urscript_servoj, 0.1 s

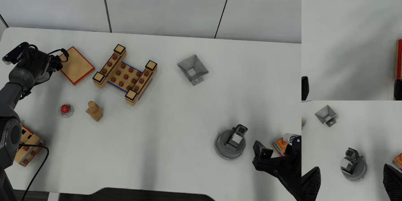R joints -4 44 -41 14 47 -6, 229 -282 266, 71 14 -69, 1 -98 -19, 73. L joints 1 119 -85 25 49 -64, 451 387 79, 23 31 -92, 78 -63 -2, 99. Camera 28 -14 943, 40 4 -92, 9 -100 0
servoj([-0.0779, 0.7646, -0.7112, 0.2441, 0.8250, -0.0995]) # right
rq_move(67) # right
servoj([0.0254, 2.0703, -1.4815, 0.4307, 0.8470, -1.1084]) # left
rq_move(3) # left

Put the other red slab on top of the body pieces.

rq_move(66) # right
servoj([-0.0562, 2.1649, -1.6415, 0.4784, 0.9094, -1.1876]) # left
rq_move(0) # left
